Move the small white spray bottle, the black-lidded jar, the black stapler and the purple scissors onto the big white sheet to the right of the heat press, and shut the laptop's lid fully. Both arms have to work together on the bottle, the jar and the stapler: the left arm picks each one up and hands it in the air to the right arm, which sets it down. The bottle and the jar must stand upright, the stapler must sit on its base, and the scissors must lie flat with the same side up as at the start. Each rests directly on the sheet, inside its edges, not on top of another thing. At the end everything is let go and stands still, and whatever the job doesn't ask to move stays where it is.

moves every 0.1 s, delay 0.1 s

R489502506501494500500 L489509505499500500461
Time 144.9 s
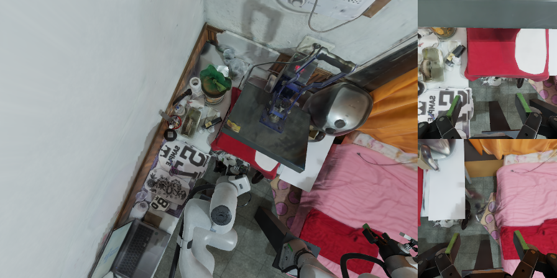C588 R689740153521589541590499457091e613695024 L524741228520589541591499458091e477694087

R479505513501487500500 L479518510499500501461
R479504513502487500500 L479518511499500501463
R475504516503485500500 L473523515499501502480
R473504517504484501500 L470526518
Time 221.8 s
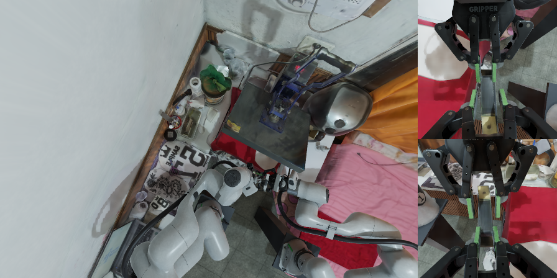C588 R563785206416551519522500597024e701722125 L555779208542590491480499402041e446689132

R516498490 L471467518500484498540
R519499489 L473473518500484499540
R529499486 L472478520500481499535
R535498483500501503490 L472482521500479500522
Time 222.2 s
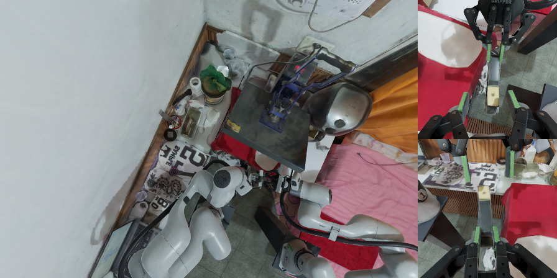C588 R568785204417552519522500598024e704723120 L547770213546589497495499400082e443694123

R528498485500501503490 L478488517500483500509
R531498485500501503490 L478491518500482500500e507503479
R533498484500500503490 L477492519500479500500e509502479
R525498487 L482494517500483500500
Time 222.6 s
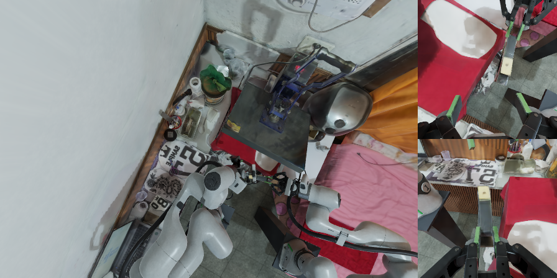C588 R579785200417552520523500597024e710725109 L540767218548588504514497401091e444696116

R529499488500501503490 L480496520501481500500
R532499488500501503490 L478497523502479500500
R525500490500501503490 L481499519502483501500
R529500491500501503490 L478502519502481502500
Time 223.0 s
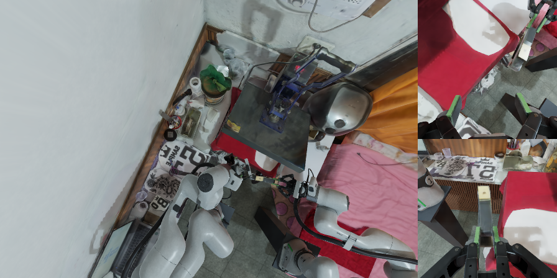C588 R590786198417552521524500597024e715728098 L535765223549586512532495405091e446697111

R532501491500502503490 L476503521502479502500
R525501492499501503490 L480504518503482502500
R529501493499502503490 L476505519503481503500
R532502494499502503490 L473506521502479504500
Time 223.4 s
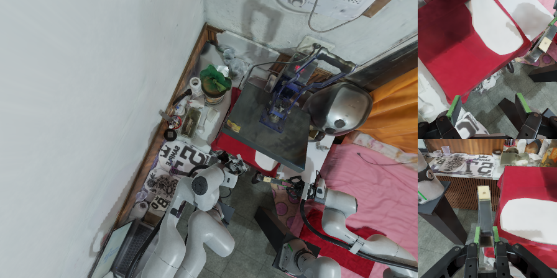C588 R600787196417552522526500597024e718732087 L530765228548585521548494413091e450697106

R525501496499502503490 L477506518502482504500
R529502497499503503490 L472507519502481505500
R532503499499503503490 L468509521502479506500
R525503499499502503490 L472510519501482506500
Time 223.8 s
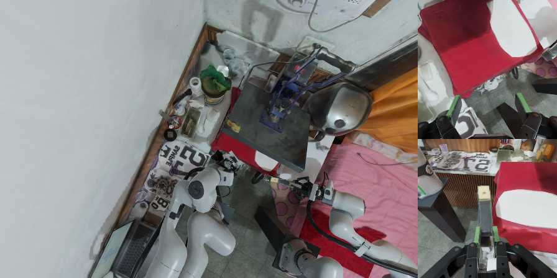C588 R611788195418552524528499596024e719735078 L523764232544584530564494423091e454696101

R529504503499503503490 L467512520501481507500
R533505506499504503490 L463513521500479508500
R526505507498503503490 L469512519500482508500
R530507509498504504490 L464513519500481509500
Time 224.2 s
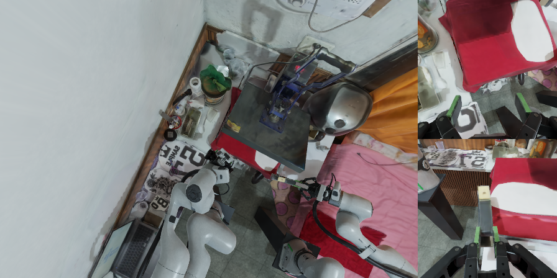C588 R621789196419552528531498595024e719736071 L515765236536585538577495437091e460694098

R532509511498504504490e500507491 L460514520499479509500e534473510
R525508510498504504490e500505495 L465513517499483508500e528476511
R528511512498504504490 L461514517498482509500
R531513514497505503490 L457513518498481510500
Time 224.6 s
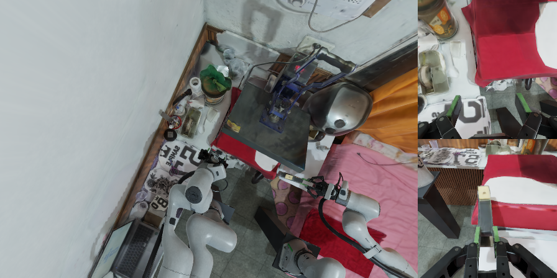C588 R631790199420552531535497594024e719737068 L506767240526586544588498452091e467689098

R525512512497504503490 L462512517498483510500
R527513515497505504490 L458513517497483511500
R528513517498505504490 L454513518496482511500
R524512516498505504490e501505506 L458511518496484510500
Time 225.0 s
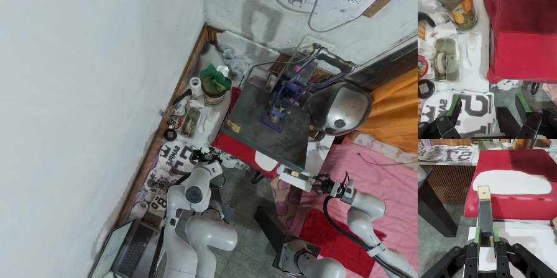C588 R641792202422552535539497592024e719738067 L495769242514588546595502469091e475685099

R526513517498505504490e502506507 L454512518495483511500
R527515519498505504490 L452513518494483512500
R524516518498505503490 L455513517495485511500
R524518519498505503490 L453515518494484511500
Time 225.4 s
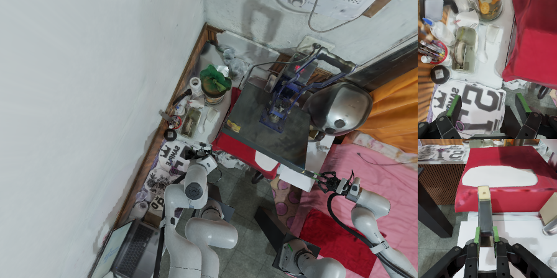C588 R650795207424552539544497590024e719739067 L483771245500590544599507486091e483680104

R523519521498505504490 L452517518494484510500
R521518521498504504490 L454517517493485510500e519476552
R520520522498504504490e503508519 L453521518494485509500
R519521522498504504490e503507520 L453524519494485508500
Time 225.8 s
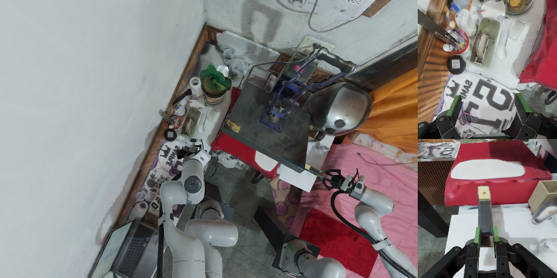C588 R658798210425551542548498588024e719740068 L471774247488591538599513502091e488674113

R520523522498504503490 L451526519495485507500
R514519519498503502490 L462523517495490506500
R514520519499503502490 L464527517497491505500
R514521519499504503490 L465531518499491505500
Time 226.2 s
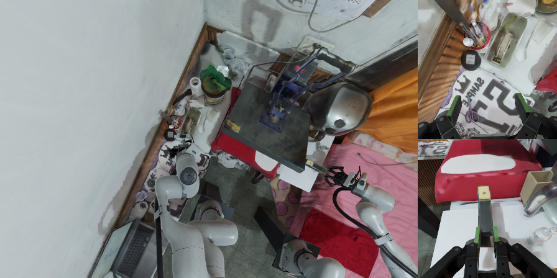C588 R665803214426551544550498586024e719741071 L459779249480592534598515516091e491671124

R516525520499504503490 L461536517500490504500
R513522518499504503490e502507518 L468533515499492503500
R511524518499504503490e501507520 L470538515500494502500
R511526519499504502490 L471542517503495501500
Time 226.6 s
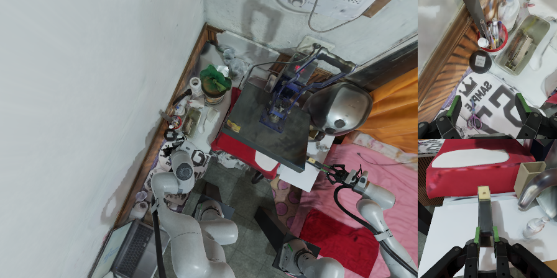C588 R669808217427550546552499585024e720743073 L450785252476591533595516526091e491669135

R513530520499504501490 L470547516505495500500
R511525518499503501490 L474543513503497501500
R510527517500503502490 L477547512505498500500
R508528517500503502490 L481549514507500499500
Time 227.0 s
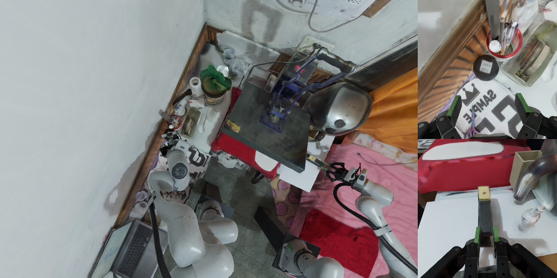C588 R673814220428551547554499584024e720745076 L443795254475589538594513533091e490669149

R508530516500503502490e500508520 L484550513508500498500
R507528515500503502490e500506520 L485551511507501497500
R505525514499503501490 L489547510506502499500
R504521512499503500490 L494541511505502500500
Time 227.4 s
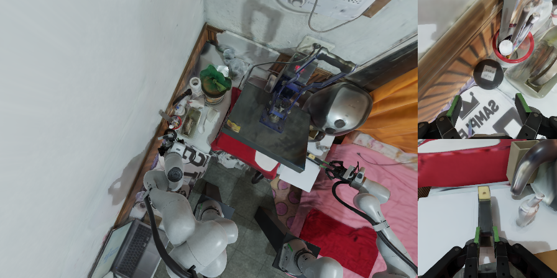C588 R675821221427550547554500584024e720748079 L439805256478585548594504535091e487672165

R503517511 L495535510503502500500
R503515510 L495530509502502501500
R503513509e499497513 L494525507502502501500
R503513509e499496514 L495522505503501500500
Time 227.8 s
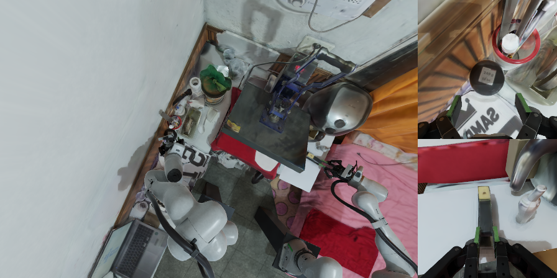C588 R675824222427550548555500584024e720748081 L439811258479583551594502534091e487677178

R504513509 L496522503
R504514508 L496522503502501500500e490518527
R505514507498502499490 L497522503502501500500e488517524
R505513507498502498490 L498520503
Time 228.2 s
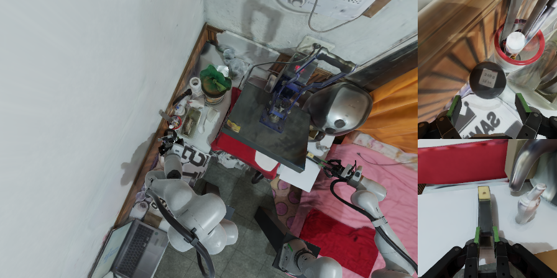C588 R675824223427548548555500584024e720749082 L438814259480582554593499535091e486680183

R505513506498502498490e499493512 L498517501
R505513506498502498490 L498515500499503501500
R505513506498502498490 L499513501499503501500
R505512505498502498490 L500513501499503501500
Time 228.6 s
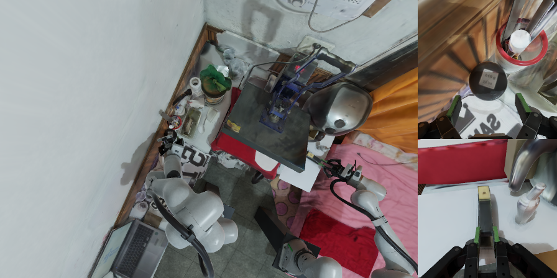C588 R675825224427548549555500583024e720749083 L437815259480581555593498536091e485681184

R504511504498502498490 L500513501499503502500
R504508502498501498490 L500512500499503501500
R504505500 L500510500
R504504498 L499506501
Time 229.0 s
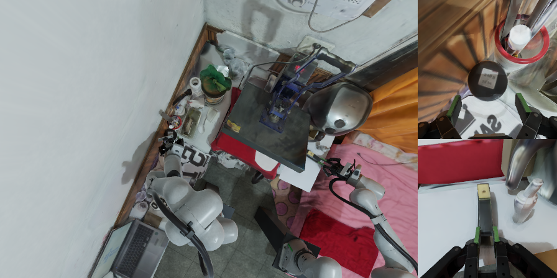C588 R675827225428548550557500582024e720749085 L438818259481581555594500533091e484682186

R503504497
R503504496 L499498501
R503504496 L500496500
R502503497 L501497499
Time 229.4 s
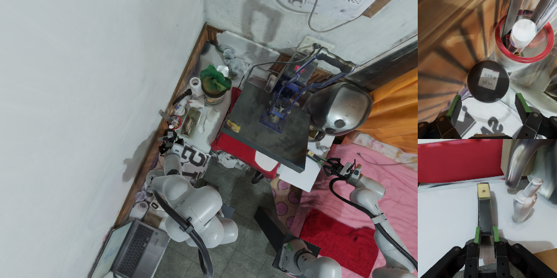C588 R676827225428549549557500582024e720748085 L437819260481581555594500533091e483684188

R501502497 L501497498
R500502498 L501497498
R499501498 L501497498
R499501498 L501497498
R499500498 L502497498
L502497499
L502498498
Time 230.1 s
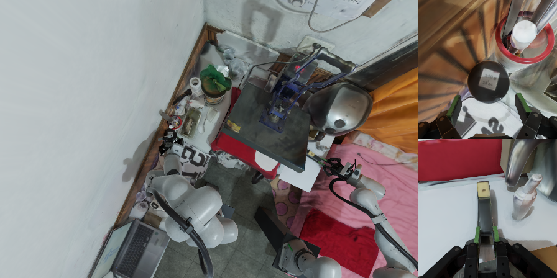C588 R676828225429550549557501582024e720747085 L437818260481581555594500533091e483684188

L502499498
L502500497
L502500497
L501500498
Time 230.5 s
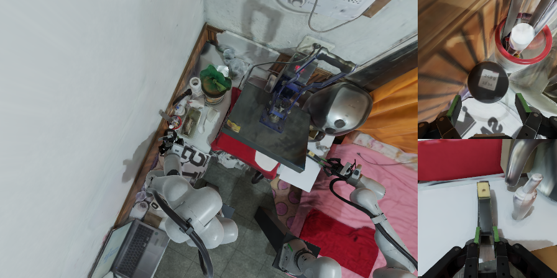C588 R676828225429550549557501582024e720747085 L437818260481581555594499533091e484683187

hold
hold
hold
hold
L498509502
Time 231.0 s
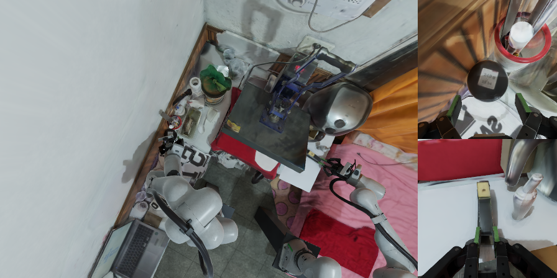C588 R676828225429550549557501582024e720747085 L438818259481581555594499533091e483683187

L498518504
R499500499500500500527 L496524509
R499499499500500500527 L495528511
R499499499500500500527 L493526512
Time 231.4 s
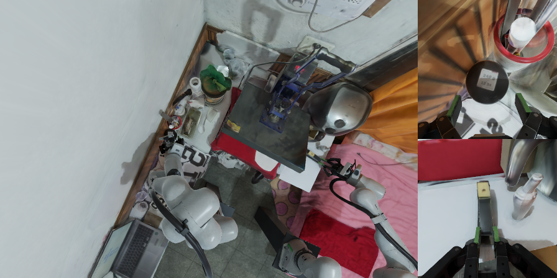C588 R676828224428550549557501582034e720747085 L438821260481581555595500532091e480684187

R499497500501500500517 L492524516
R499494503e499492503 L491519518
R499493503e499491504 L492516520
R500493504 L493514517
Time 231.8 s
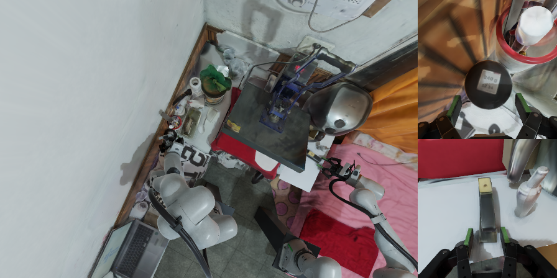C588 R676829223428550548556501583051e720747085 L436824262481582555595500532091e476686188

R500494504 L494513515
R500496505 L495512512e490511509
R499497505 L496512510e490510508
R499500504 L497512508
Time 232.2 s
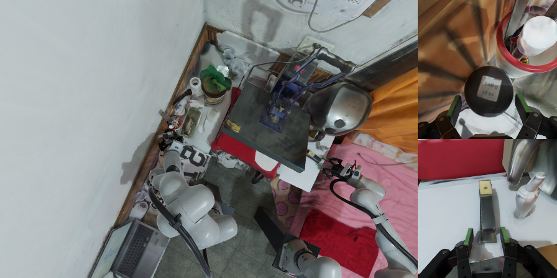C588 R676828224428550549556500583051e720745085 L436824264481582555595501532091e476687189

R499501503 L497511506
R499501502 L497511506
L497511507
L498510507500499500460
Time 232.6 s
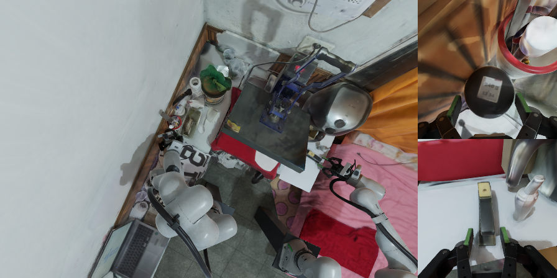C588 R676827225428550549557500582051e720745086 L435825265481582555594500533091e475688189

R501502500 L498508506501499500460
R501502500 L499505504501500500460
L498505502500500500460
L498505502500500500460
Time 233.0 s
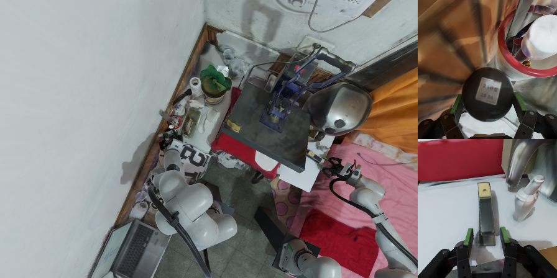C588 R676827225428550549557500582051e720745086 L436826266481581555594500533084e474688190

L498505502500500500460
L498505502
L498504502
L498504502
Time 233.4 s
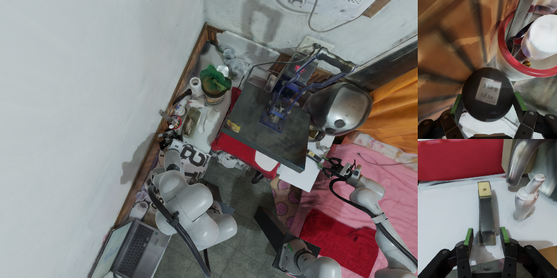C588 R676828224429550549557500582051e720744086 L436826266481581555594500533084e475688190

L498504502
R505493498 L498494501
R509486495 L498483500
R515475491 L501469488499499499490
R519465486 L504454475499497498490
R515458480 L516439462494498498490
R509454474499498501500 L528430450489498499490
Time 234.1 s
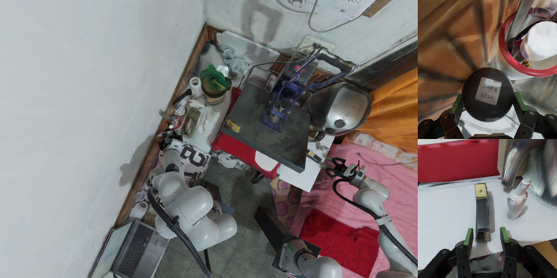C588 R682821224429550551558499582051e720741083 L435822263481583552594500534084e477683183

R501466477 L529441457491498499490
R488473477498497501500 L534447462489500501490
R478477478497497501500 L537457465487501502490
R474479480497498501500 L536467470486502501490
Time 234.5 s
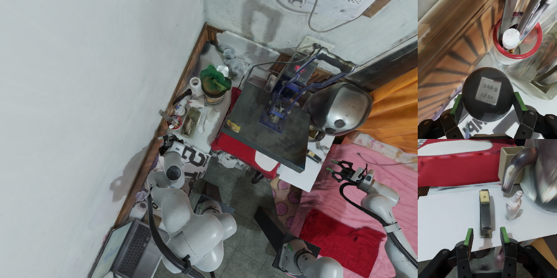C588 R682813219428550549556498583051e719736078 L441808253479589540594507534084e486672163

R470479480497498501500 L542466473485505501490
R469479480498498501500 L543464474485505502490
R473482482 L534467476488504503490
R472482482 L535467477490508503490
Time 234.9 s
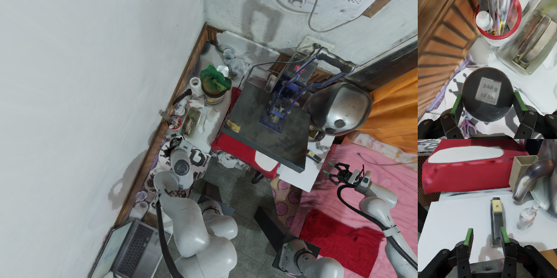C588 R673809216426549546552499585051e719733075 L452800247478595524595515527084e494668148

R470481481498500500500 L537469477490511503490
R474482483 L535475479492511502490
R470480481498499500500 L538476480494515502490
R467479480 L539477480496519501490
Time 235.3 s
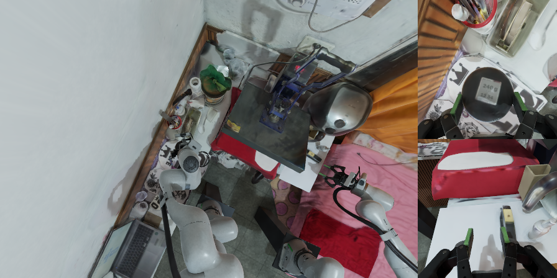C588 R664805212425549545551499586051e718730073 L461794243477596517597521514084e498668137

R463478479498498500500 L540479479498523500490
R460477478 L540480479500525499490
R459478478498498500500 L538482480501525498490
R459479479 L536484481502525497490
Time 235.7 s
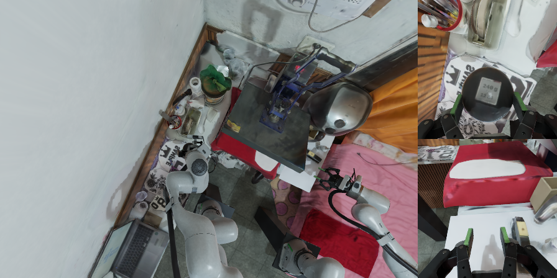C588 R652800208424549542548499588051e717727072 L472790240481597518597521488084e498669128

R459480481498498499500 L534486482503525495490
R458480483498498499500 L533488484504525494490
R458481485498498499500e496489500 L532490485504526493490
R458482488498498500500e497490503 L532491486504526493490
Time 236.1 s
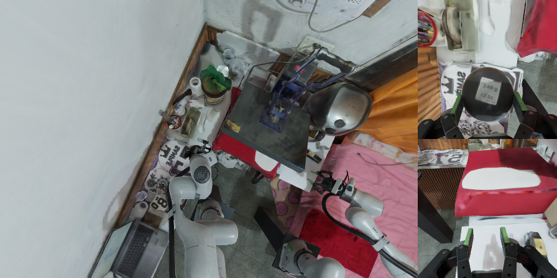C588 R639795204422548539545499589051e716724072 L481788237489597522591518463084e494672118

R457484490498498499500 L533491487504526492490
R456485493499497499500 L534491487504525491490
R455485495499497499540 L536491486503525491490
R454486496499497498540 L538492486503525491490
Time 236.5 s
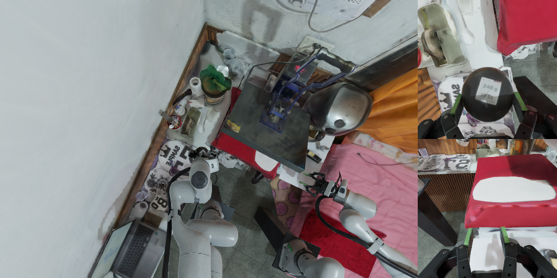C588 R626791202420547536541500591052e716723076 L488787235501597525579514440084e487675112

R455486497499497498540 L541492485503526490490e457525469
R455486497499497498525 L543492485503526489490e455526472
R455487497499497499511 L546491483503526489490
R455487498499497499500 L548491482503526488490
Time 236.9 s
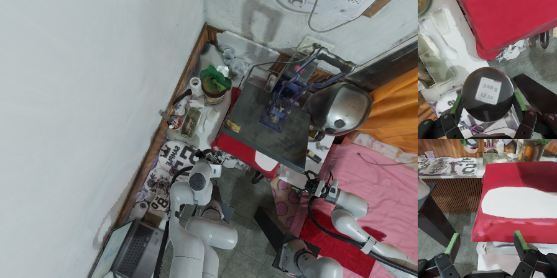C588 R612788202418548533537499593091e715721084 L498787232514596523561510422084e478678109

R455487499498497499500 L550491481503525488490
R455487500498497499500 L552491480502525488490
R455487501499497499500 L554491478502525488490
R456487502499497499500 L556491477501525487490
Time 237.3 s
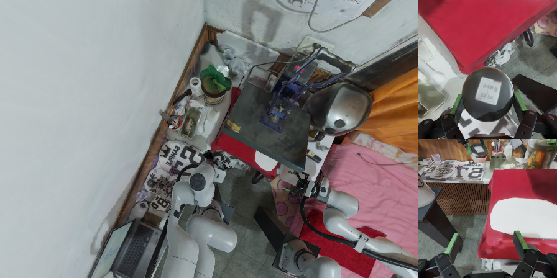C588 R598785202417547529533500595091e713719093 L510786227527595518540506409084e469682108

R469490503 L543492481501518489490
R472490504499498499500 L543492481501517489490
R472489506499498500500 L545492480501518489490
R476488507 L542492481500516490490
